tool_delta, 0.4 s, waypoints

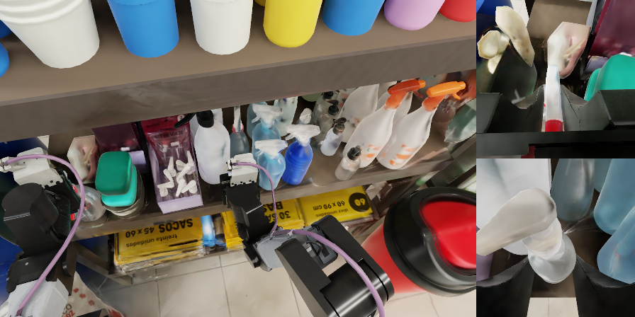R 8 762 367, -19 31 93, 98 0 20, 42. L -368 646 295, -37 34 86, 92 0 39, 19. Camera 816, 2 87 49, 100 -2 0

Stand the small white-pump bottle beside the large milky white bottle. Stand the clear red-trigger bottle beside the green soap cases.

R500500500500500500458 L502499500501502500481
